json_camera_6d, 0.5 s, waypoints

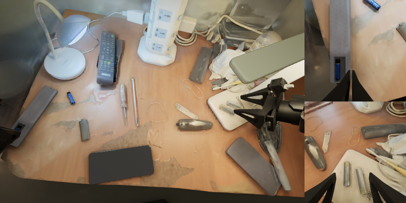R 272 10 480, -69 -15 71, 56 -73 39, 56. L -337 82 386, 4 -1 100, 93 38 -3, 3. Camera 480, 13 -39 -91
{"right": {"position": [0.272, 0.010, 0.480], "rotation": [-0.464, -0.662, -0.589, 0.557, -0.735, 0.386], "gripper": 0.056}, "left": {"position": [-0.337, 0.082, 0.386], "rotation": [0.378, -0.926, -0.023, 0.925, 0.378, -0.031], "gripper": 0.003}}

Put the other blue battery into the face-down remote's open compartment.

{"right": {"position": [0.275, 0.010, 0.491], "rotation": [-0.457, -0.662, -0.594, 0.553, -0.735, 0.392], "gripper": 0.057}, "left": {"position": [-0.327, 0.088, 0.384], "rotation": [0.371, -0.928, -0.030, 0.928, 0.372, -0.033], "gripper": 0.004}}
